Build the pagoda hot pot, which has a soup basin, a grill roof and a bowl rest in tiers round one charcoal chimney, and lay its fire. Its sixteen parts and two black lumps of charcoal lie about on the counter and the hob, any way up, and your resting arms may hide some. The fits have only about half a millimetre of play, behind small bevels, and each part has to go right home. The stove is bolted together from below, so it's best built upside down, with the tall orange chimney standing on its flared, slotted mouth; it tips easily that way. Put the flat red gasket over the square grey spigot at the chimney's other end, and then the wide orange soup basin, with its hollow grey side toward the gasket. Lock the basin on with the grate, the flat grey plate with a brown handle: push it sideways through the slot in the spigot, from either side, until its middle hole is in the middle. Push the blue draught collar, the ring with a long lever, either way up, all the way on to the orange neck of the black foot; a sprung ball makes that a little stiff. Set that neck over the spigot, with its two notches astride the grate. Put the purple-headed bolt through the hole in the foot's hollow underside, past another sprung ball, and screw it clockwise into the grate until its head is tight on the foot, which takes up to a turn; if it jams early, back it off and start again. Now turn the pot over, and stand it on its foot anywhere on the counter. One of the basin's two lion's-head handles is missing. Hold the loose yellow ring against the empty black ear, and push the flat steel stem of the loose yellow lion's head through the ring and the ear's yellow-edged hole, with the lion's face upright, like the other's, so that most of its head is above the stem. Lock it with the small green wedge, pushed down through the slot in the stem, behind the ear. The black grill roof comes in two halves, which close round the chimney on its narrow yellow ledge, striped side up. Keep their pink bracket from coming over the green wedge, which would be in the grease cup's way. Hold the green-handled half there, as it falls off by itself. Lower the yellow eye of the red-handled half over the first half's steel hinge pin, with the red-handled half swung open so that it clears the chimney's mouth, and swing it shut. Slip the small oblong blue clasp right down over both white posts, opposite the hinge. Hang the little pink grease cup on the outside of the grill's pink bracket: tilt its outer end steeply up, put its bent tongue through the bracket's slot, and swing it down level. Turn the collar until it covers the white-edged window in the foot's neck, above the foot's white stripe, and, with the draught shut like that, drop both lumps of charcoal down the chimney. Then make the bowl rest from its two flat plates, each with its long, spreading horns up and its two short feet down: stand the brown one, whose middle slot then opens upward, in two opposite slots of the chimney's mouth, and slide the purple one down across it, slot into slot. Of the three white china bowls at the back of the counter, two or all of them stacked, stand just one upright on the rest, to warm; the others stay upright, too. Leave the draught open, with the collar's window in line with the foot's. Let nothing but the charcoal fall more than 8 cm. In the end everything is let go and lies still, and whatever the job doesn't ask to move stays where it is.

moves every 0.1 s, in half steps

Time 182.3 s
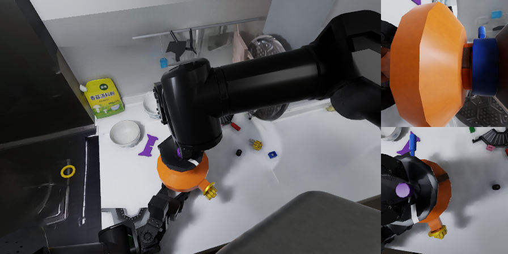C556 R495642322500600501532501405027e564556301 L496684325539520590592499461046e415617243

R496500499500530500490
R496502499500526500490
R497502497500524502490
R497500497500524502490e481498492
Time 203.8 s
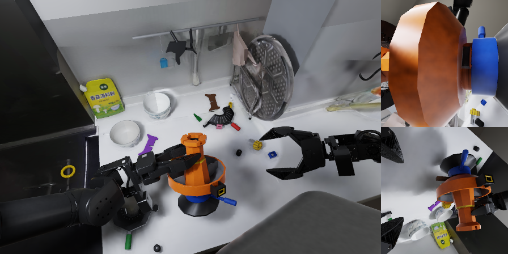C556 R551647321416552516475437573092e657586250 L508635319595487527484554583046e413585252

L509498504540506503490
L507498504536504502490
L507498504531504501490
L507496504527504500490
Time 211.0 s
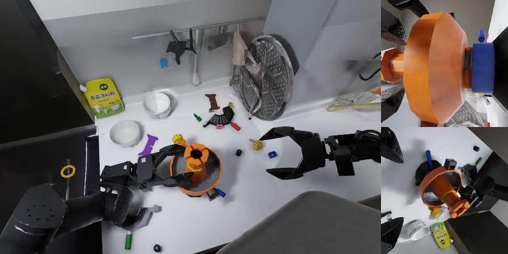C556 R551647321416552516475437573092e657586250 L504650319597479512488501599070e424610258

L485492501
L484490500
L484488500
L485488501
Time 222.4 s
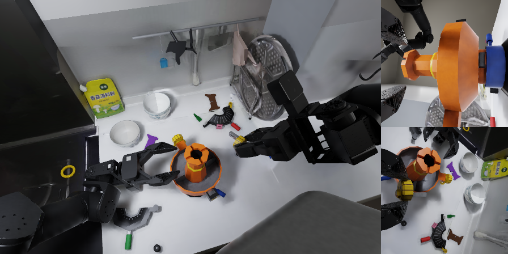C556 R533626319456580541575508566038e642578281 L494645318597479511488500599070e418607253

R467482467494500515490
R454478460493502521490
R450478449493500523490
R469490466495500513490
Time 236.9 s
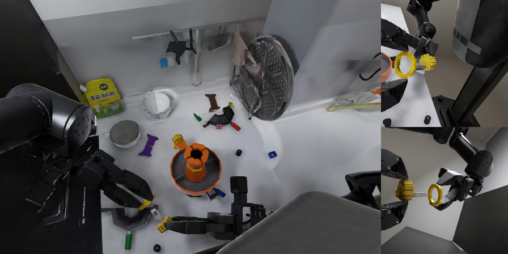C556 R484640273405470498471590531038e625628280 L475637284576553462439579489049e432549258

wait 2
L508504492
L516508485
L514510483
L511508486
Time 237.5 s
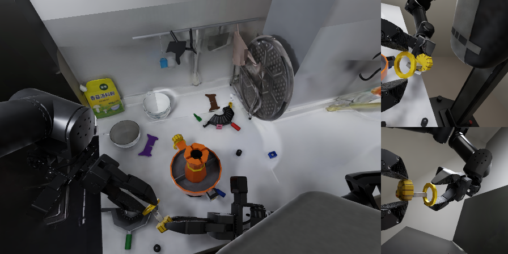C556 R484640273405470498471590531038e625628280 L477638281576553462439579488049e431549257

L511508488
L506504491e485506492
L506504491e483508492
L510504494
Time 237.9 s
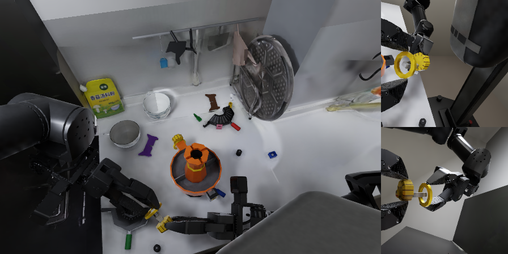C556 R484640273405470498471590531038e625628280 L479639279576553462439578488049e430549256

L511506490
L510506492
L508506492
L506506493
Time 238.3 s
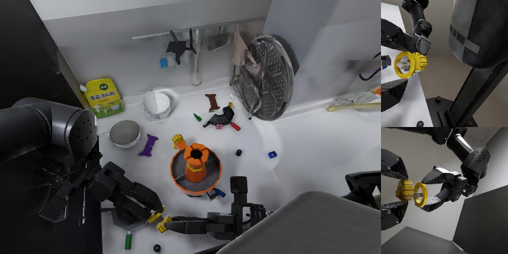C556 R484640273405470498471590531038e625628280 L481640277576553462439579488049e429549256

L506504493
L505504495
L503504495500500498490e487508495
L503504495e487508495
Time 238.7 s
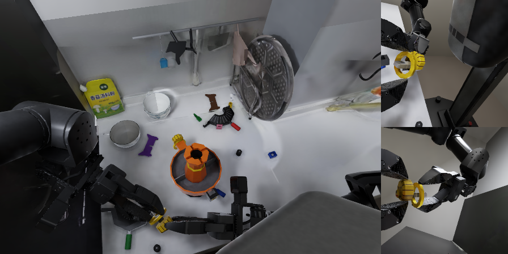C556 R484640273405470498471590531038e625628280 L481641276576553462439579489049e428549255

L507502496
L505504497
L502508500
L500510502
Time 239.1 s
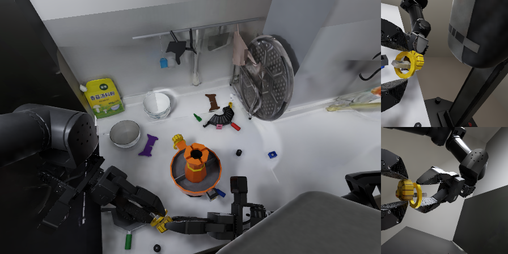C556 R484640273405470498471590531038e625628280 L482642276576552462440579488049e428550255

L500510502
L499508504
L500508502
L501504502
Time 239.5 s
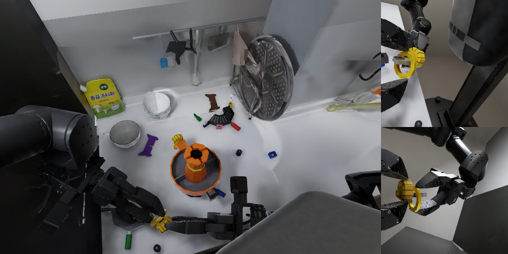C556 R484640273405470498471590531038e625628280 L481643276576552462440579488049e427551256

hold
Le492508498
Le492508498
hold
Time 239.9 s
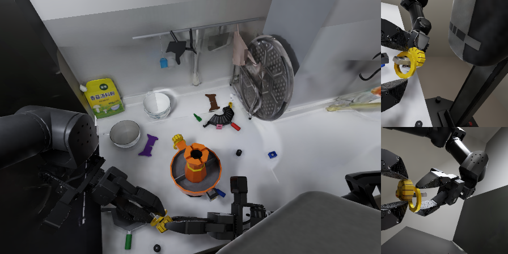C556 R484640273405470498471590531038e625628280 L481643276576552462440579489049e427552256

L500502500500500500514
L500502500500500500514
L500500500500500500512
L500500500500500500506
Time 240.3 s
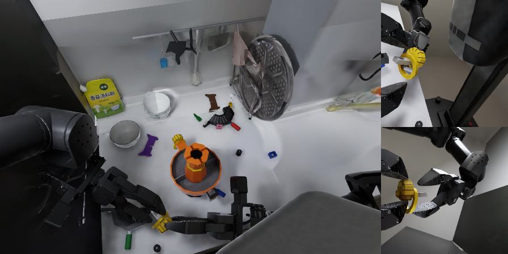C556 R484640273405470498471590531038e625628280 L482643276576552462440579489061e427552256

hold
hold
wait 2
L490494506
L481488510
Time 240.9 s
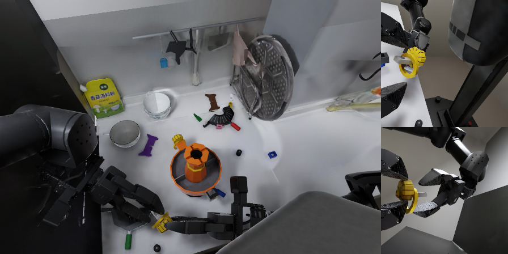C556 R484640273405470498471590531038e625628280 L480643277576552461440579488062e426552256

L478484513
L488488507
L488490509
L483486510
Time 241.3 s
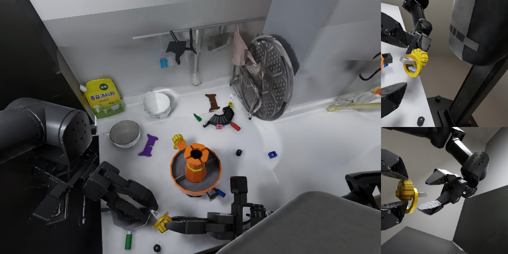C556 R484640273405470498471590531038e625628280 L477640278576552461440579488062e426552255

L478484513
L479484511e510490502
L481484512e512490503
L477486511
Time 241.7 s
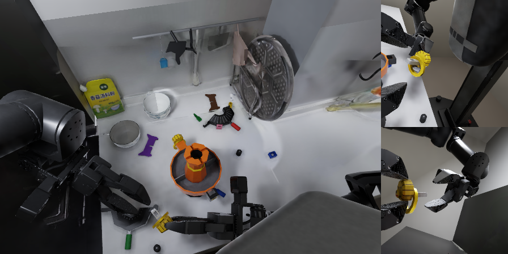C556 R484640273405470498471590531038e625628280 L472637281576552461440579488062e427551255

L486490509
L495496505
hold
hold
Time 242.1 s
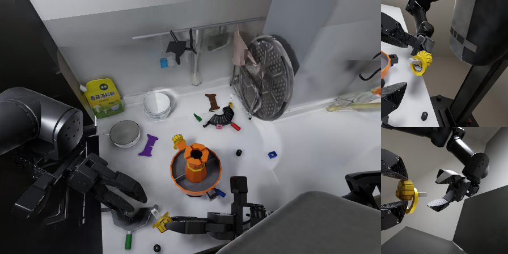C556 R484640273405470498471590531038e626627279 L471636281576552462440579488062e427551255

hold
R527514500492506492490
R554528498483512486490
R548528497482510488490
R546526495488508491490
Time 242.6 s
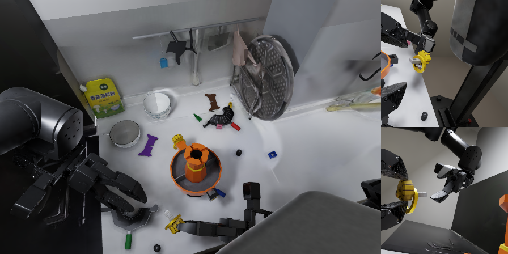C556 R492644273403477506479595524038e633624275 L471636281576552462440579488062e427551255

R558528497492508492490
R567538495490506491490
R544524496493504496490
R544524496493504496490
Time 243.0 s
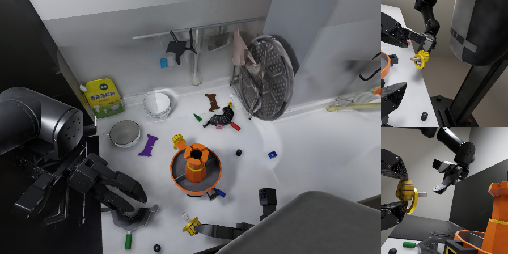C556 R503649272402481511484597520038e640619269 L471636281576552462440579488062e427551255

R556530499491506494490
R566540499490508491490
R544524496493504494490
R543526500493504494490
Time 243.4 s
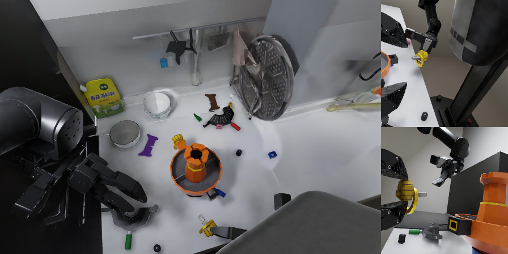C556 R513655272402486516489598515038e646614265 L471636281576552462440579488062e427551255

R554528505491506496490
R558536506489508493490
R545530502493506494490
R528522513493506494490
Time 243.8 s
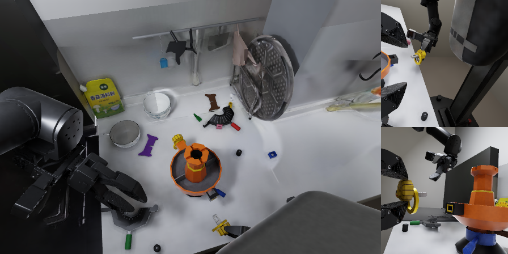C556 R523661273403491521493599510038e649609261 L471636281576552462440579488062e427551255

R517518523491506494490
R511512525493506494490
R507508522495506495490
R506504518495504497490
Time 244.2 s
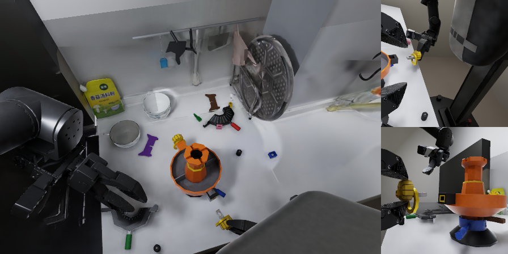C556 R525664277403496526497600504038e650608261 L471636281576552462440579488062e427551255

R505504514
R503504513499502498490
R505504514497504497490
R505504514
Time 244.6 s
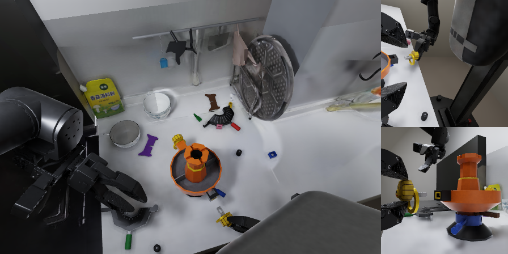C556 R526665280404498528498600502038e650607261 L471636281576552462440579488062e427551255

R504504511498502500490
R502502509
R501498504
hold
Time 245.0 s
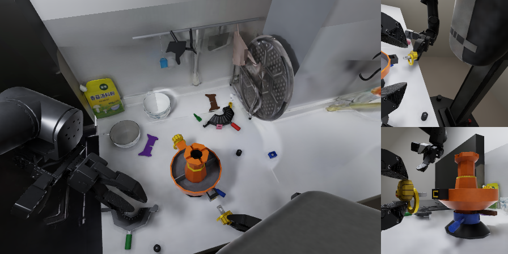C556 R526665281404498528499600501038e650607261 L471636281576552462440579488062e427551255

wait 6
R496500507
R492500517
R489500520
R488500518
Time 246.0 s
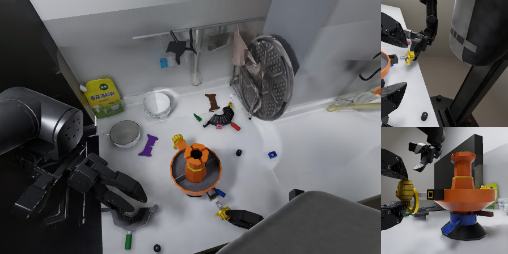C556 R525665284404498528499600501038e650607262 L471636281576552462440579488062e427551255

R490500514
R491500510
R494500509
R494500507
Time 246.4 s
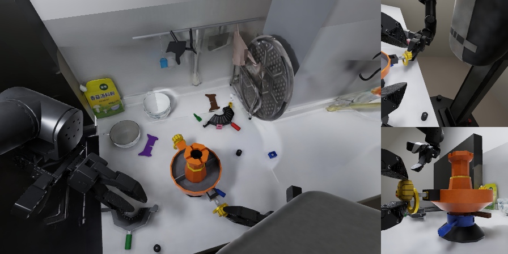C556 R523665286404498528498600501038e649608263 L471636281576552462440579488062e427551255

R493502511
R491502512
R490500516
R490500516
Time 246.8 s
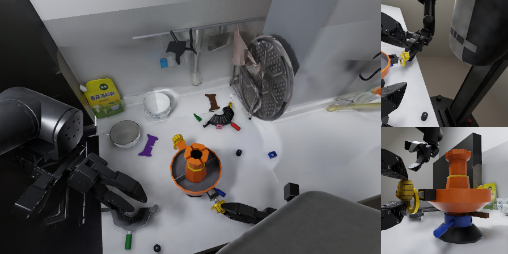C556 R522665289404498528499600501038e648608264 L471636281576552462440579488062e427551255

R491500512
R493500511
R494500509
R491500510
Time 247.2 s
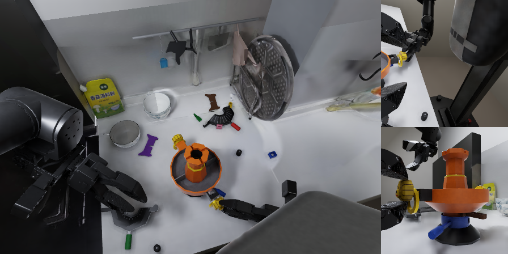C556 R521665291404498528499600501038e648609265 L471636281576552462440579488062e427551255

R494500509
R494500507
R494500507
R495500505
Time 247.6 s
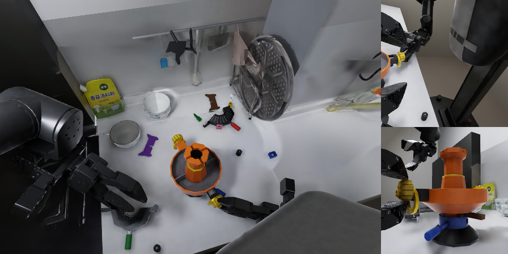C556 R520665292404498528498600501038e647609266 L471636281576552462440579488062e427551255

hold
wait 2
R500500502500500498528
R500500502500500498528
R500500500500500500524
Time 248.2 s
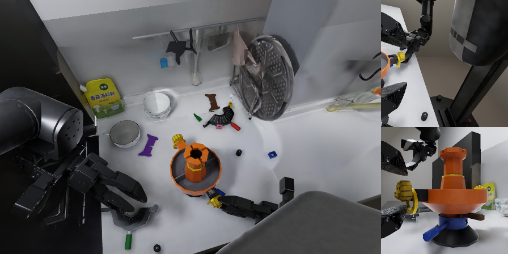C556 R520665293404499528499600501058e647609266 L471636281576552462440579488062e427551255

R500500498498500500511
hold
hold
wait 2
R518502494
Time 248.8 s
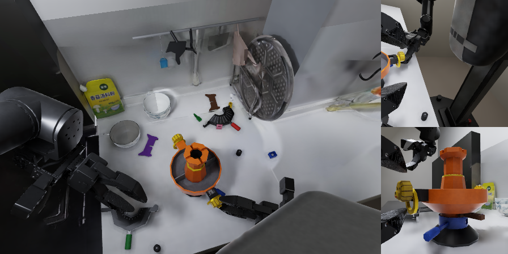C556 R520664293404499528499600501064e647609266 L471636281576552462440579488062e427551255

R536502488
R527502492
R523502491
R525498489
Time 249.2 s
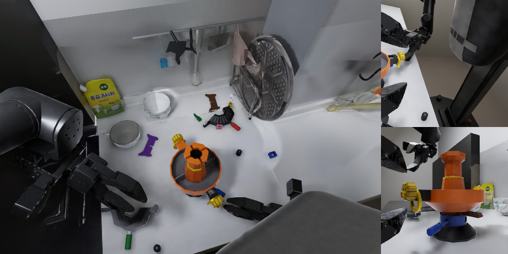C556 R526664291404499528499600501064e650605263 L471636281576552462440579488062e427551255

R527502490
R520502492
R516502493
R514502493
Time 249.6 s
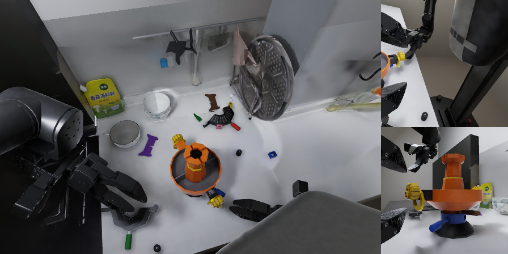C556 R530664290404499528499600501064e651603261 L471636281576552462440579488062e427551255

R514502493
R514502495
R514502495
R512502495
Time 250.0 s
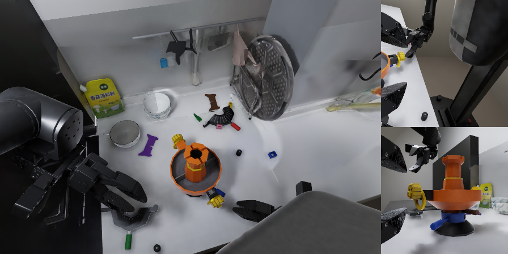C556 R532664289404499528499600501064e652602260 L471636281576552462440579488062e427551255

R507502496
R502502499
hold
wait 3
R516498500509502488478
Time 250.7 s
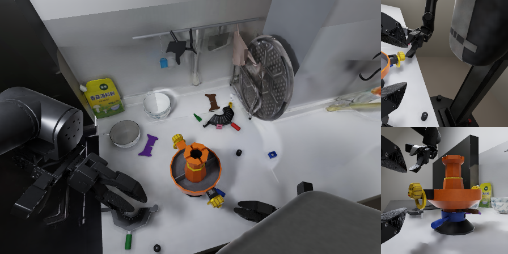C556 R533665289404500528501600502062e653600259 L471636281576552462440579488062e427551255

R532494503519506474478
R532488522522508468483
R521484534519506470494
R507478557519504470500
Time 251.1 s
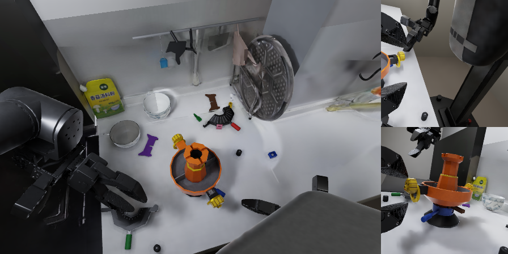C556 R539664293407518533524596515043e656591253 L471636281576552462440579488062e427551255

R500476572519504470500
R490474576521502472500
R488478575517500473500
R489480565513500480500
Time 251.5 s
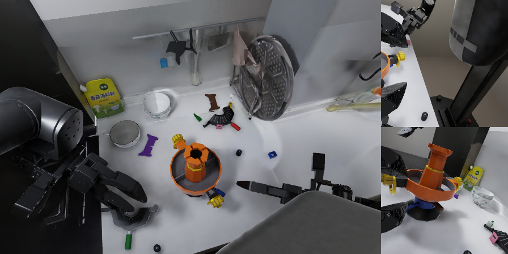C556 R538662307413534537544586525043e656588253 L471636281576552462440579488062e427551255

R486480569512500482500
R482488570511498480500
R481484580513498478500
R490486551509500488500
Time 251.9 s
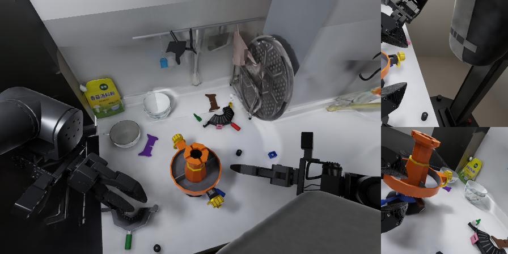C556 R535661320419543538556577531043e654590259 L471636281576552462440579488062e427551255

R488488551509500490500
R485500562507500481500
R480490577511498480500
R485486554509498488500
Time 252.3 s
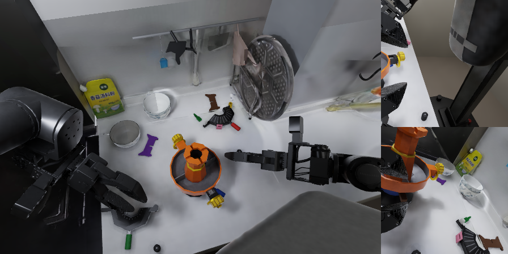C556 R532661331424551540564568535043e651593266 L471636281576552462440579488062e427551255

R487492555507498487500
R485502564507498481500
R479496579508498481500
R484492552507498489500
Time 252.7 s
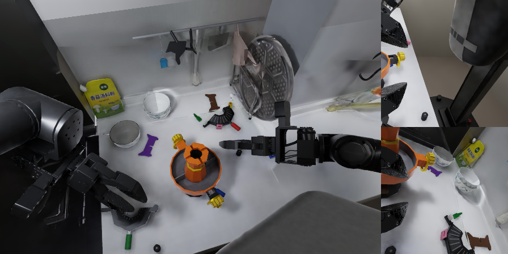C556 R529662342430559540571559539043e645596275 L471636281576552462440579488062e427551255

R486496552507498487500
R485508562507496481500
R478500577509496480500
R487496555505500487500
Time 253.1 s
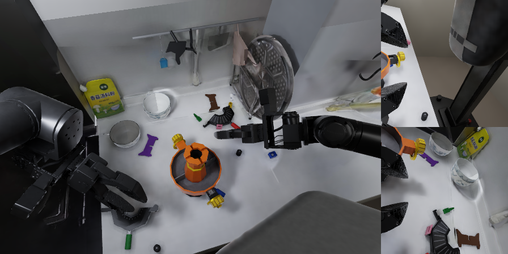C556 R526664353437566541577547543043e638598284 L471636281576552462440579488062e427551255

R484500552505498487500
R484514560505494479500
R479510573507494477500
R481514574508494475500
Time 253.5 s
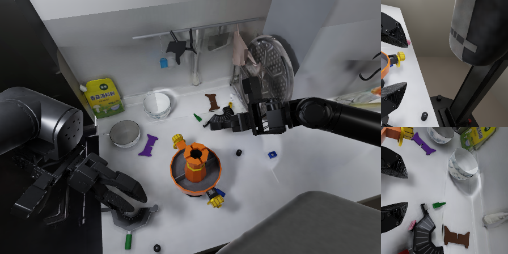C556 R523668365446574541581534547043e627598294 L471636281576552462440579488062e427551255

R482520570508492475500
R482518559507494479500
R484518552505494479500
R486522542503492478500
